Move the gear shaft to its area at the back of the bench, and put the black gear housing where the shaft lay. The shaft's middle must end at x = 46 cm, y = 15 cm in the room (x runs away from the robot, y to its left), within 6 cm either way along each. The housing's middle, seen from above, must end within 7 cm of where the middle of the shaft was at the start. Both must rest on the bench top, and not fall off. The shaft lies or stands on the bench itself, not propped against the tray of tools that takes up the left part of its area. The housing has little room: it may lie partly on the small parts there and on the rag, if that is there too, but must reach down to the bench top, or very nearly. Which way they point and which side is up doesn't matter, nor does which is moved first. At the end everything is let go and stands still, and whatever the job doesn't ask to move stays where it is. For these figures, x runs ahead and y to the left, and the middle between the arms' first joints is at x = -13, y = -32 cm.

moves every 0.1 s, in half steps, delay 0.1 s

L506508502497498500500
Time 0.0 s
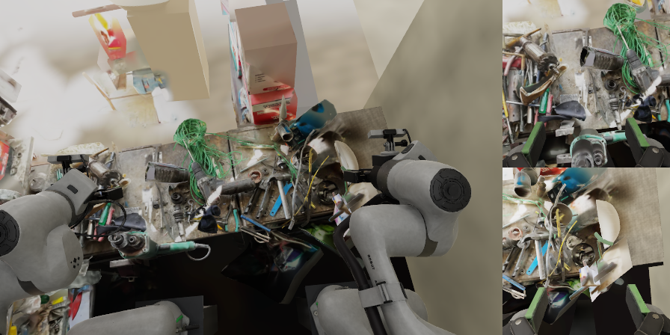C566 R576691331496589546600499509086e574646181 L396688316495587549599500511086e428645169

L514514505494498501500
L534534511483494502500
L548548517476492502500
L564568522469490504500
L570576524468488503500
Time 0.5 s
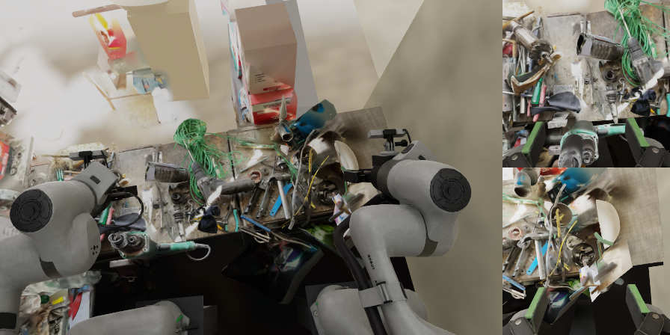C566 R576691331496589546600499509086e574646181 L403697318491592537599503515086e428640175

L573588516466488504460
L571592510469488504460
L566598500472490504463
L562600495475490503472
L559604493476490502480
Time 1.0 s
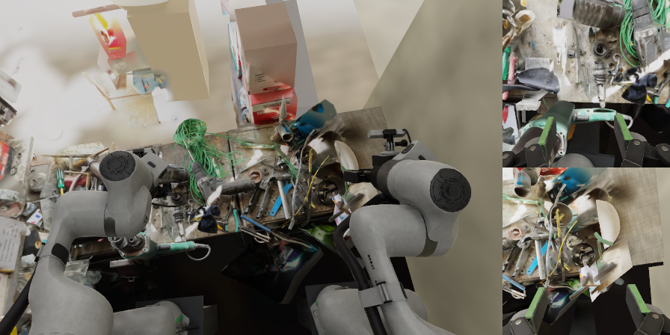C566 R576691331496589546600499509086e574646181 L421721320485599509597512522060e429626198

L557608491476492502490
L543604490482492501500
L532598492486494502500
L509590489492496504500
L500588487493498502500
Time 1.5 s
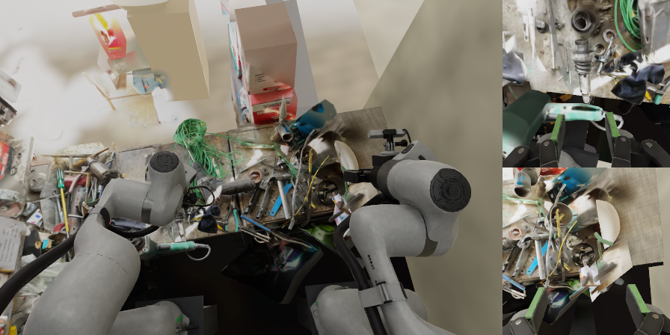C566 R576691331496589546600499509086e574646181 L432748316484598490595518526045e428621221

L490572490
L488558493
L491536495
L495524496
L497510500
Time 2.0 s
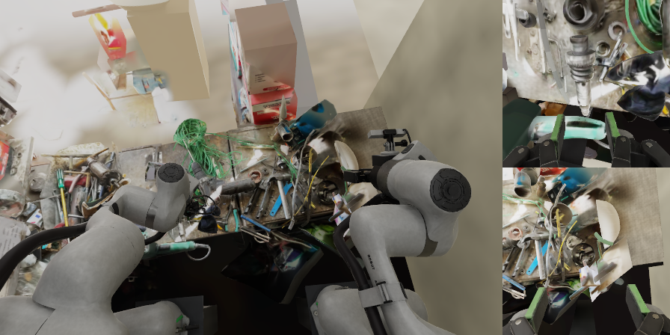C566 R576691331496589546600499509086e574646181 L431764313484598488595519526045e426620234

L497504500
hold
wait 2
L497514498
L494528495502498501500
L491554493
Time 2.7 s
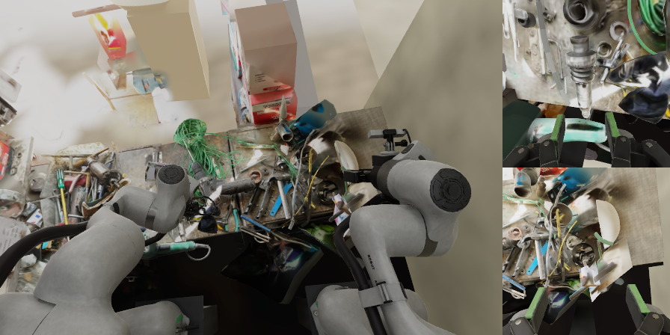C566 R576691331496589546600499509086e574646181 L430765313483598488595519526045e425621237

L486568492
L488572493
L488566496
L490548497
L491536498
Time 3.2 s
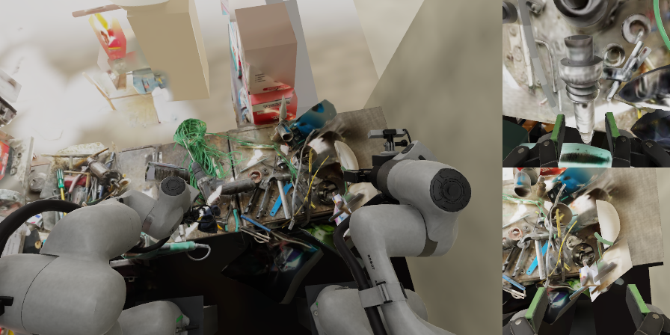C566 R576691331496589546600499509086e574646181 L427781311484598488594519527045e420623251

L494522501
L497516500
L499508502
hold
L499500502500498500460
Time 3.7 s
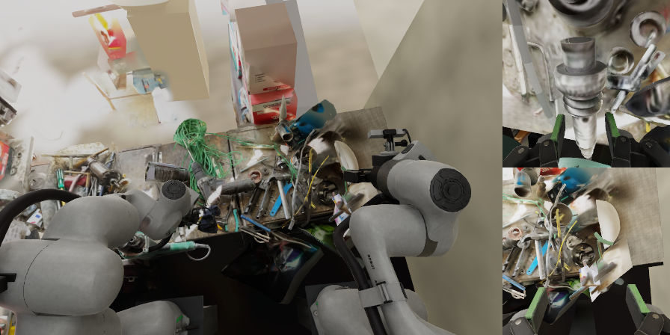C566 R576691331496589546600499509086e574646181 L426786310483598488594519527045e417626258

L500502500500498500460
L500502500500500500460
L500502500500500500467
L500502500500500500467
L500502500500500500467
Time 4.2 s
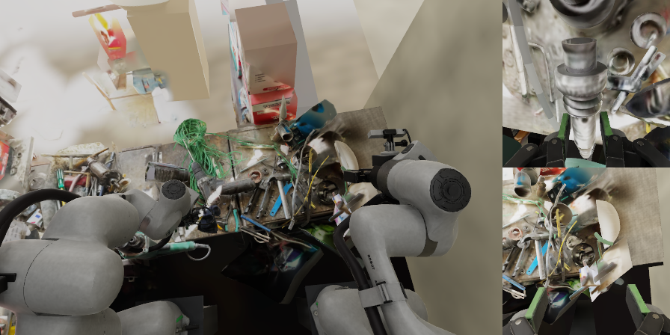C566 R576691331496589546600499509086e574646181 L426786310483598488594519527033e417626258

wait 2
L499500502503498500490
L498498503504496501490
L495492506509494502490
L493486509514494505490
L492470514514494505490
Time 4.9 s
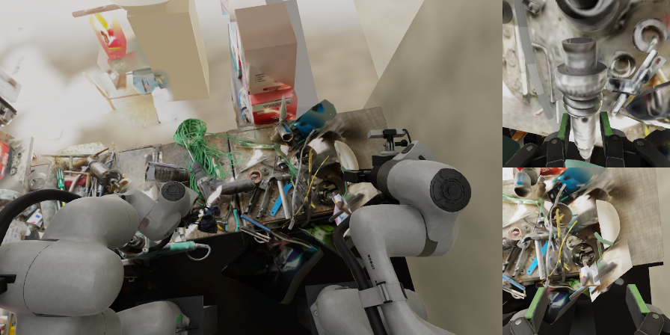C566 R576691331496589546600499509086e574646181 L426785312483598493593519532033e418625255

L492458517510496503490
L494436528
L494422534
L489408547498504499490
L480406558497508498490
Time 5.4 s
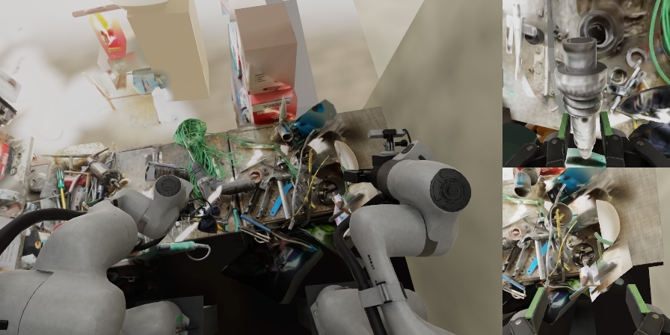C566 R576691331496589546600499509086e574646181 L424772318482598497592518534033e422622244

L463412570495514494490
L455418574495518491490
L446434580495518491490
L440448580495518491490
L429474589495518491490
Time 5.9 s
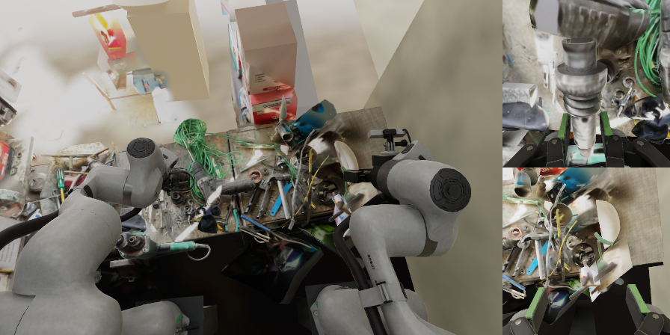C566 R576691331496589546600499509086e574646181 L413752337487599497597514520033e420621241

L419488594495518491490
L415496593496516492490
L418496593496516492490
L417494590496516492490
L415496593496516492490
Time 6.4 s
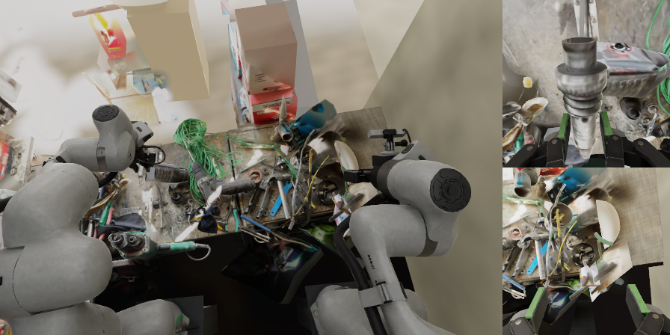C566 R576691331496589546600499509086e574646181 L392750360493600495600507504033e410627260

L424512585498514493490
L437526575496510495490
L459550549498506496490
L470564535
L485580513
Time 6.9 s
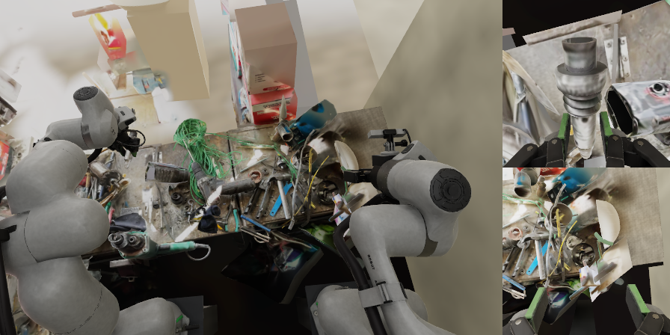C566 R576691331496589546600499509086e574646181 L375761378497600493600502495033e400640278

L491584505
L494578501
L496568499
L498550499
L498536499
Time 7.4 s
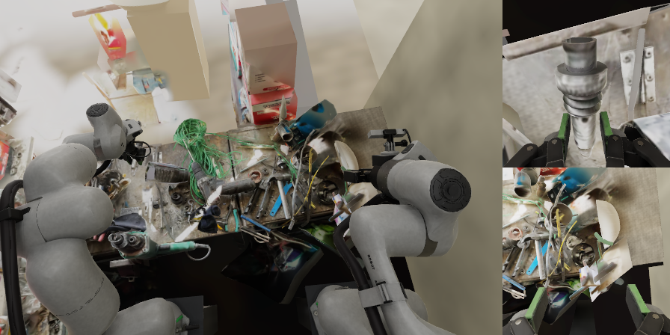C566 R576691331496589546600499509086e574646181 L374780378497600493600502495033e397648286

L499524502
L497520500
L499512502
L498504503
L499504502
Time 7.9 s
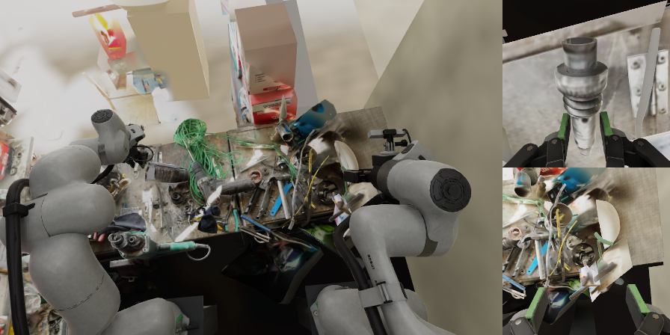C566 R576691331496589546600499509086e574646181 L374786377497600493600502495033e396651288

L499504502
L499504502
L499504502
L499504502
L499504502
L499504502
L499504502
L499502502500500500514
L499502502500500500512
L499502502500500500512
L499500502500500500506
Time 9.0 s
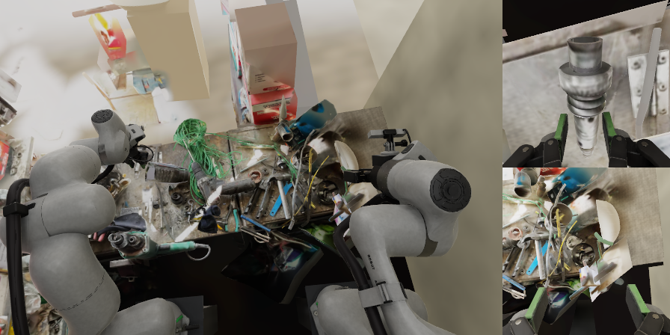C566 R576691331496589546600499509086e574646181 L374786377497600493600502495042e396651288

L499490502
L500482500
L502454501
L505430504
L510400503500498500500
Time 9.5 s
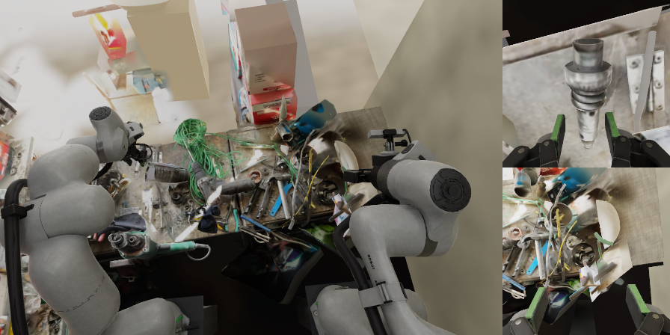C566 R576691331496589546600499509086e574646181 L373781379497600493600503495045e397649286

L513388500500496497500
L529394489502486497540
L542406482504476495540
L558432471505464496537
L564448466506456495529
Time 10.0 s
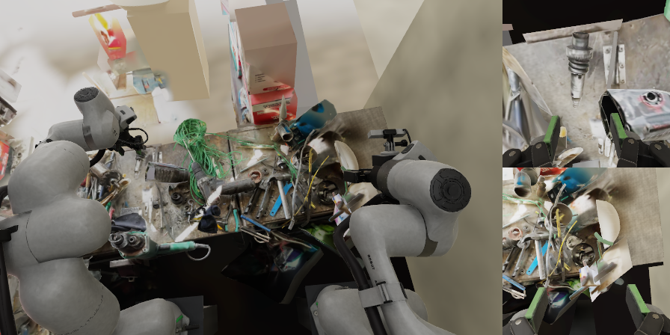C566 R576691331496589546600499509086e574646181 L380755378499600495600502509061e403637275

L556474467509452495521
L545490472511450496512
L536504477511450496500
L536504480511452496500
L536502480511452496500
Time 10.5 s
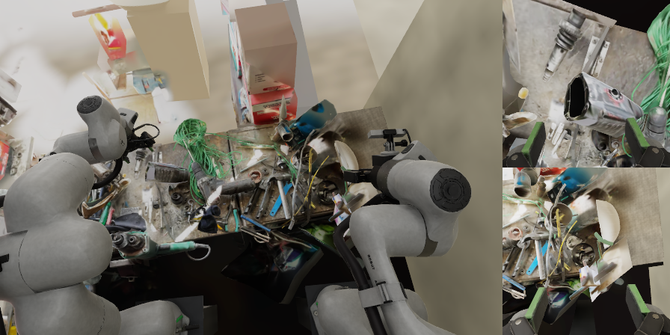C566 R576691331496589546600499509086e574646181 L392750371503600504586495551086e409629264

L536502477509450495500
L537502478509450495500
L534504479511450496500
L534502479511452496500
L534504479511452496500
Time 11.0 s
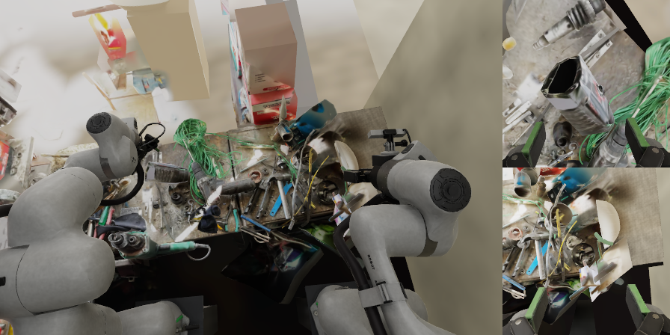C566 R576691331496589546600499509086e574646181 L402751366503599516549485586086e413625256

L533502477508452496500
L533504477510452497500
L530502480510456497500
L526502482510460497500
L515502487504472498500
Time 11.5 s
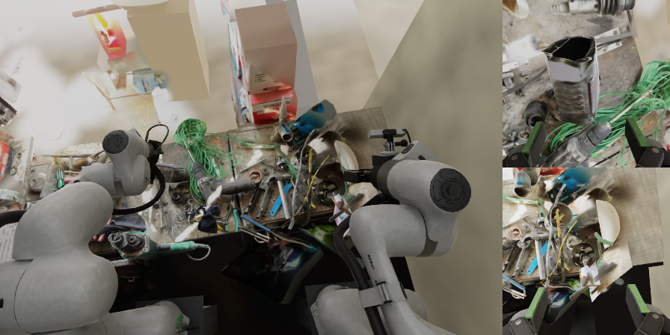C566 R576691331496589546600499509086e574646181 L409751362499597524513477596086e416623251

L509500492503484500500
L502498497500492500500
hold
hold
hold
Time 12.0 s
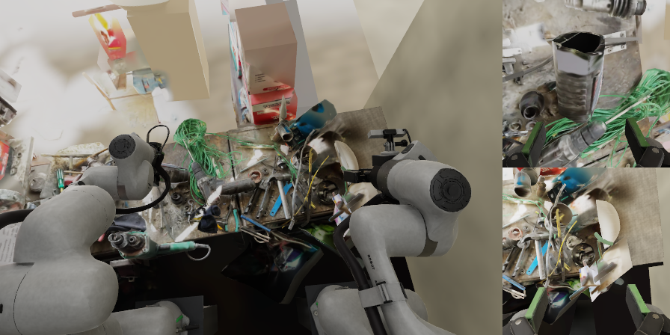C566 R576691331496589546600499509086e574646181 L411751361496597525502475597086e417623250

hold
L498512496506500499500
L497524498508502499500
L494552501513502500500
L491568508514502498500
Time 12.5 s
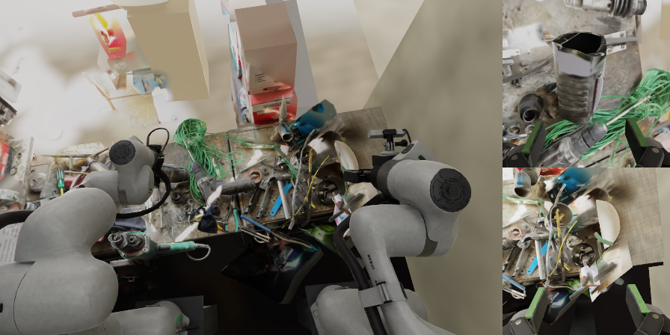C566 R576691331496589546600499509086e574646181 L410754360497596528503472596086e417623251

L493570515510502500500
L495560516
L498542522
L498538522
L498540516
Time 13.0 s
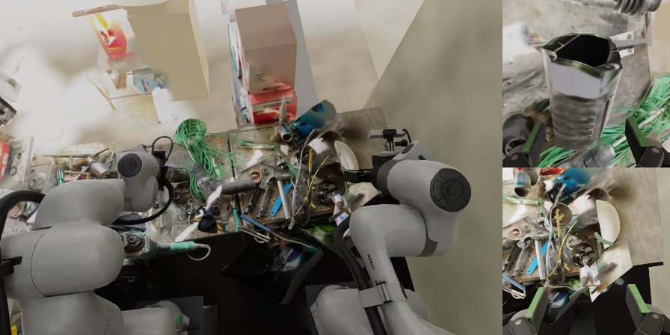C566 R576691331496589546600499509086e574646181 L409769363497594533504467594086e415629265

L498538516
L500528513
L499520512
L499508504
L499504504
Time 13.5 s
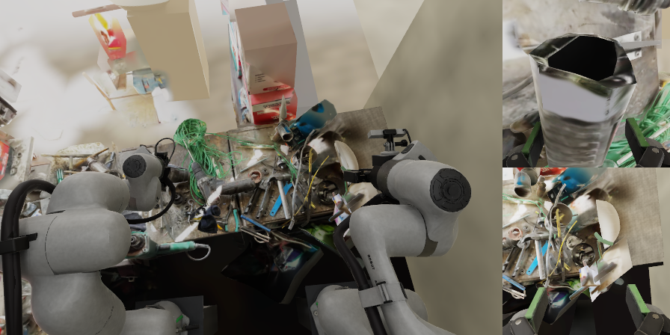C566 R576691331496589546600499509086e574646181 L409776366497594533504467594086e414633272

L500502503501500498460
L500502503501500498460
L499504502500500500460
L499502502500500500460
L502502501500500500460
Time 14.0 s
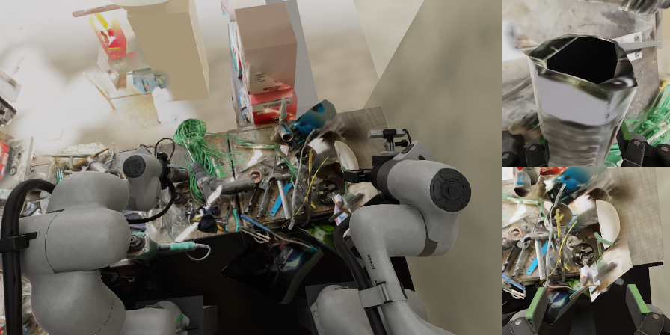C566 R576691331496589546600499509086e574646181 L409777366497594533504467594062e414634273

L502500501500498500460
L502500501500500500460
L502500501500500500460
L500494500
L500486500
